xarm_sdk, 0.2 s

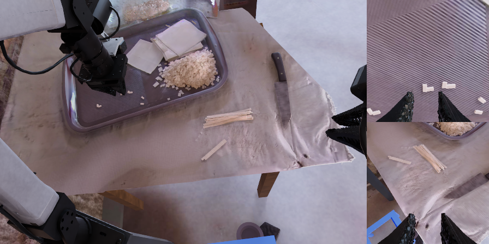R 291 -90 145, 16 76 -63, 98 -21 -1, 25. L 324 368 27, -1 -1 -100, 31 -95 1, 25. Camera 75 2 536, 36 31 -88, 35 -92 -18
right.set_servo_cartesian([291.2, -90.2, 144.7, -178.8, -51.2, 77.0])
right.set_gripper_position(230)
left.set_servo_cartesian([324.0, 368.0, 26.5, 179.5, 1.0, 17.9])
left.set_gripper_position(224)

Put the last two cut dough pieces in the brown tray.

right.set_servo_cartesian([291.1, -90.3, 144.7, -178.9, -51.3, 77.1])
right.set_gripper_position(236)
left.set_servo_cartesian([321.7, 367.1, 60.1, 179.6, 0.4, 17.4])
left.set_gripper_position(233)
